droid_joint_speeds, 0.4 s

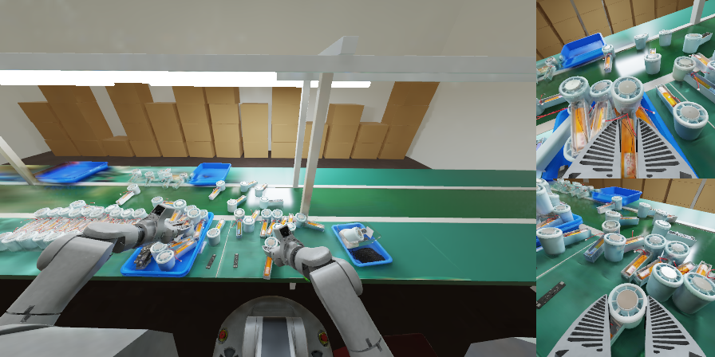R joints -88 -3 -27 -133 -23 -65 18, 329 16 45, 67 35 -65, 50 -86 5, 59. L joints 93 32 -25 -128 -7 56 -32, 378 403 102, 76 -10 -65, -29 -93 -21, 27. Base. Camera -116 26 638, 87 1 -50, 2 -100 1

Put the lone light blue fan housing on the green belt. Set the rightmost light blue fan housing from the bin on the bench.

[0.03, 0.00, -0.02, -0.02, -0.04, -0.08, 0.01, 0.85, -0.01, 0.00, 0.00, -0.02, 0.00, 0.02, -0.01, 1.00, 0.000, 0.000, 0.000]
